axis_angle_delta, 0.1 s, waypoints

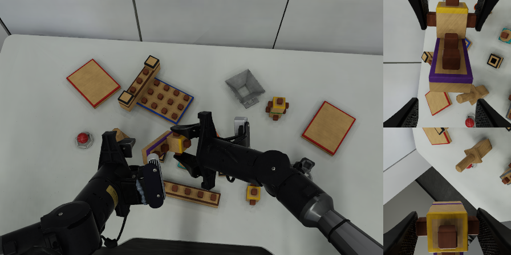R 301 34 241, 38 77 -51, -69 -13 -71, 53. L 253 120 272, 74 -13 -66, -68 -14 -72, 51. Camera 28 -14 943, 40 4 -92, 9 -100 0

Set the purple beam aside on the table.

right position: 0.0 0.0 0.0; rotation: -0.56 -0.42 0.71 0.2; gripper: 1.2
left position: 1.2 -1.9 -0.5; rotation: -0.65 0.14 0.75 0.3; gripper: 5.1
